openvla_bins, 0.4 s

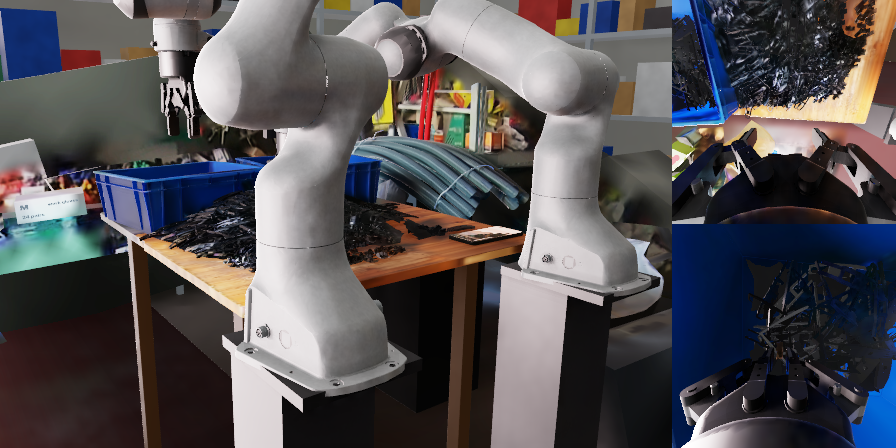R -129 -101 1673, -4 96 27, 84 -11 53, 20. L -299 -177 1185, 0 97 22, 62 17 -76, 85. Camera 337, 0 -97 -23

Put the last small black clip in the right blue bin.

130 87 114 128 128 128 60 128 128 128 128 128 128 255
